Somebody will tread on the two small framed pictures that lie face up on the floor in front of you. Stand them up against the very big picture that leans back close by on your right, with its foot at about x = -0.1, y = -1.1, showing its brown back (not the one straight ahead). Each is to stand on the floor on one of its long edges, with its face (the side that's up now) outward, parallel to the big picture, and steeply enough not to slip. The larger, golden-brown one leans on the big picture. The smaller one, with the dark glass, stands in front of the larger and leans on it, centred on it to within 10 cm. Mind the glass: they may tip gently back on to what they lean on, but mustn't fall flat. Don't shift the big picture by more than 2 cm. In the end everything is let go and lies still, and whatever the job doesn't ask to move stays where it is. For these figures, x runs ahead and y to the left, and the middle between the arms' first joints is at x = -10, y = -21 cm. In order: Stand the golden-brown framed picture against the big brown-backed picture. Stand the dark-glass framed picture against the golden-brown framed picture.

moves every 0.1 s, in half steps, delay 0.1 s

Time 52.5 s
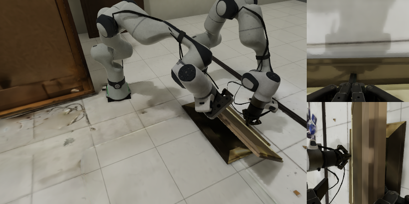C542 R587660415561576523431565470088e460572474 L641718439497600498538499407000e607570515

R528434537505500507488 L477512495
R519440533505500507488 L477512495
R508452528505500507489 L477512495
R502460527502500511482 L477512495
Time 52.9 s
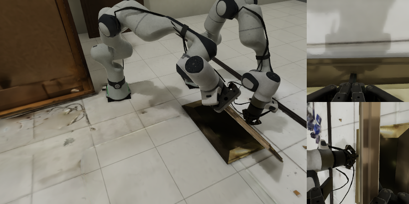C542 R592653418561575523431566470076e461572475 L641718439497600498538499407000e607570515

R495462521501500515482 L477512495
R490464518500502516465 L479512495
R486466517501502515481 L480512496
R479474512499502512465 L482512498
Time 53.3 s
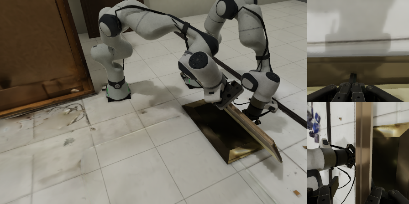C542 R593651419559577523429563469049e462572476 L640718439498600498538499407000e607570515

R473482510500502510481 L482512498
R470486507502502511483 L484512498
R467486509502502509500 L484512498
R471484512500502508500 L484512498
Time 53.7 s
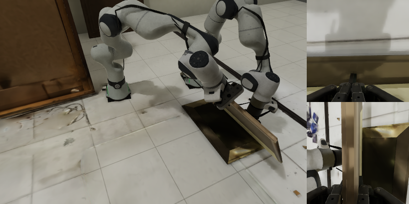C542 R592652418558578523428562469023e462572476 L640718438498600498538499407000e607570515

R476482515500502508478 L485512501
R478480517501502506478 L485512501
R478480517501502506478 L485512501
R478480517501502506490 L485512501
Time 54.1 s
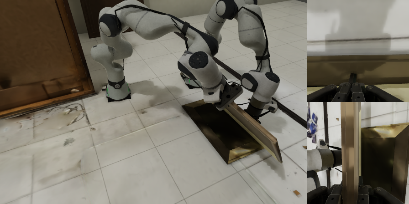C542 R591652417558579523428562469023e462572476 L639718438498600498538499408000e606570515

R478480517501502506490 L485512501
R478480517501502506490 L487512501
R480482514501500506490 L489512502
R486484509 L495512505
R491488502 L498512508
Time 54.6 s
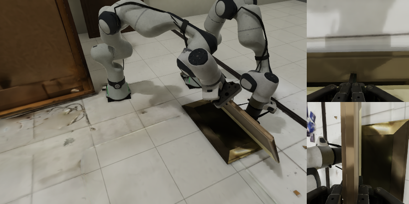C542 R589651419556580523426560469023e461570478 L638718437498600498538499407000e606570514

R499492496 L500512508
R504494493 L502512509
R508494492 L502512509
R510496494 L502512509
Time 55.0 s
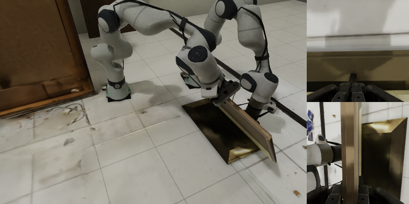C542 R588650420554581523425559469023e460569479 L638718437498600498538499407000e606570514

R510496494 L502512509
R512496494 L502512509
R512496494 L502512509
R512496494 L502512509
R510496494 L502512509
R509496496 L502512509
R509498496 L502512509
R507500497 L502512509
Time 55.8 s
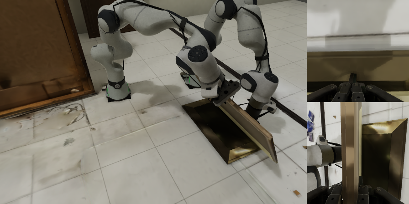C542 R588650419555581523426559469023e460570479 L638718437498600498538499407000e606570514

R504500499 L502512509
L502512509
L502512509
L502512509
